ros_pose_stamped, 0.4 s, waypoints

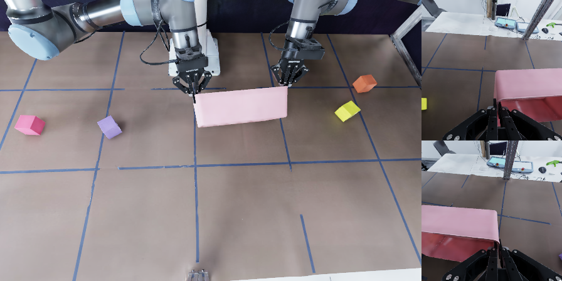R 435 1 231, 43 12 -89, 18 -98 -4, 5. L 406 315 235, 46 -3 -89, 2 -100 5, 5. Camera 857 1 807, -41 7 -91, 6 100 5
right_pose: {position: {x: 0.4349, y: 0.0006, z: 0.2314}, orientation: {x: -0.969, y: -0.084, z: -0.227, w: 0.040}}
right_gripper: {position: 0.0050}
left_pose: {position: {x: 0.4060, y: 0.3148, z: 0.2349}, orientation: {x: 0.972, y: 0.016, z: 0.234, w: 0.020}}
left_gripper: {position: 0.0052}

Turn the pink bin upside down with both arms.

right_pose: {position: {x: 0.4733, y: -0.0669, z: 0.2194}, orientation: {x: -0.879, y: -0.052, z: -0.473, w: 0.025}}
right_gripper: {position: 0.0003}
left_pose: {position: {x: 0.4706, y: 0.2494, z: 0.2225}, orientation: {x: 0.879, y: -0.031, z: 0.475, w: 0.013}}
left_gripper: {position: 0.0004}
